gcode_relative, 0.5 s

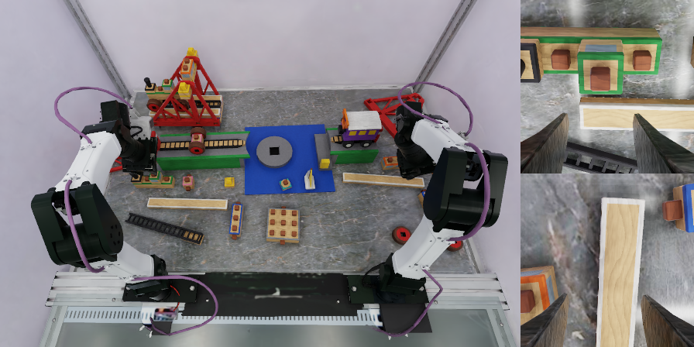R 337 -428 67, 0 -59 -81, -100 7 -5, 45. L 320 371 109, 35 0 -94, -2 -100 -1, 39. Camera -110 4 850, 49 3 -87, 1 -100 -3

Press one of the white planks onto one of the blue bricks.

T1 G91 G1 X0.2 Y-0.8 Z-0.6 A-0.2 B-0.1 C-0.1 S45.6
T2 G91 G1 X0.2 Y0.1 Z-0.3 A0.0 B0.0 C0.0 S38.9
